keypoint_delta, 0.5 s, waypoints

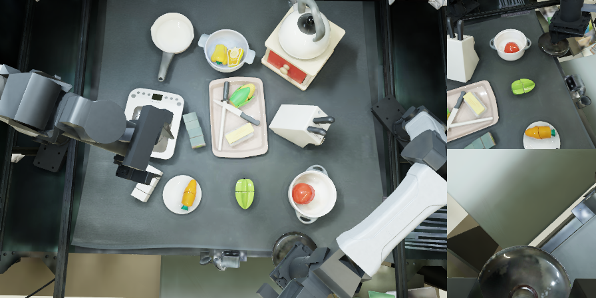R 177 824 -108, -16 97 -16, -71 0 70, 23. L -118 636 104, 71 67 -21, -29 0 -96, 74. Camera 896, 0 98 18, 100 0 0

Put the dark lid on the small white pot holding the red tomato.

R540430581477498510510498477 L500500500
